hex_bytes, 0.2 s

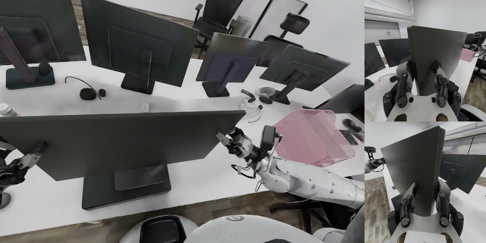R 239 388 268, -86 -20 47, 48 2 88, 46. L -225 360 151, 54 -25 81, 83 -1 -56, 43. Camera 807, 22 80 56, 96 -26 0

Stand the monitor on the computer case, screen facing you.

78879788582E7E480FD7D7D579475981980E7FCF40
